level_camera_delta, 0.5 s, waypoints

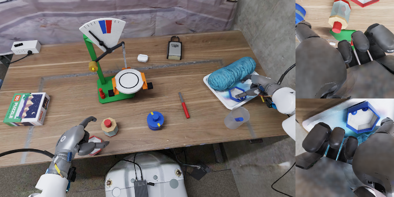R 461 718 463, -18 98 11, -52 1 -86, 82, tips -56 -118 237, -54 -217 237, -14 -136 142, 7 -136 145, 23 -142 130. L -186 644 219, 49 80 34, -57 -1 82, 92, tips -48 114 231, -50 222 232, -12 139 144, 10 141 147, 28 145 133. Camera 788, 0 86 50, 100 0 0

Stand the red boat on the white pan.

R500500500500500500501t500500500i500500500m500500500l500500500 L440524477498502503502t500501500i500500500r500500500
